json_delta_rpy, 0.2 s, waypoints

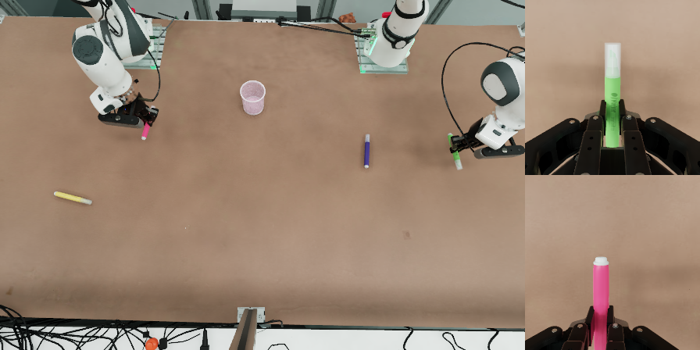R 360 -385 74, -1 0 -100, -12 -99 0, 16. L 446 693 73, 0 0 -100, 7 -100 0, 16. Camera 840 26 932, -32 0 -95, -1 100 0

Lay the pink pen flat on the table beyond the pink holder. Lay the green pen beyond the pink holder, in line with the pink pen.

{"right": {"position": {"x": 9.1, "y": 65.1, "z": 0.0}, "rotation": {"roll": -0.1, "pitch": -0.3, "yaw": -0.1}, "grip": 0.00}, "left": {"position": {"x": -8.6, "y": -100.1, "z": 0.0}, "rotation": {"roll": -0.2, "pitch": -0.1, "yaw": 0.1}, "grip": 0.00}}
